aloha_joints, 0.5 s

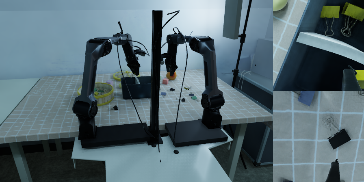R joints 13 111 -96 -3 72 -78, 403 -206 139, 16 -2 -99, 99 7 16, 51. L joints -33 114 -102 -11 67 40, 375 20 159, 15 -29 -95, -93 -37 -3, 32. Camera -801 186 565, 90 -13 -41, -14 -99 0
[-0.573, 1.982, -1.776, -0.191, 1.164, 0.694, 0.32, 0.230, 1.937, -1.674, -0.056, 1.256, -1.363, 0.52]

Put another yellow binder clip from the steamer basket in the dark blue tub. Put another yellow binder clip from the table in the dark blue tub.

[-0.661, 2.158, -1.964, -0.225, 1.120, 1.011, 0.21, 0.013, 1.937, -1.669, -0.021, 1.246, -1.688, 0.53]
